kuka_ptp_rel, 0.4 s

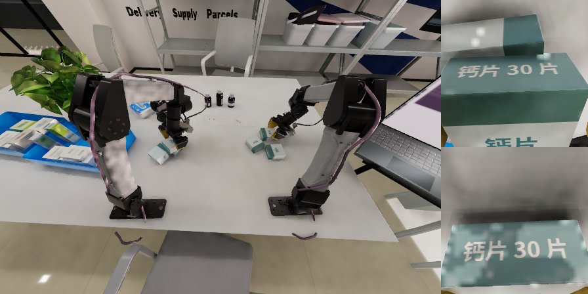R joints -11 120 86 -63 -29 78, 369 -301 37, -2 49 -87, -100 0 3, 64. L joints -23 116 89 -84 -7 20, 280 216 70, -28 25 -93, -69 -72 1, 94. Camera -89 -3 547, 58 -2 -82, -2 -100 1

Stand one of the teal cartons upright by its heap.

R: PTP_REL {A1 0.01, A2 0.19, A3 -0.30, A4 -0.02, A5 0.07, A6 0.15}
R: GRIP(56.3)
L: PTP_REL {A1 -0.63, A2 1.42, A3 0.09, A4 0.00, A5 0.24, A6 0.33}
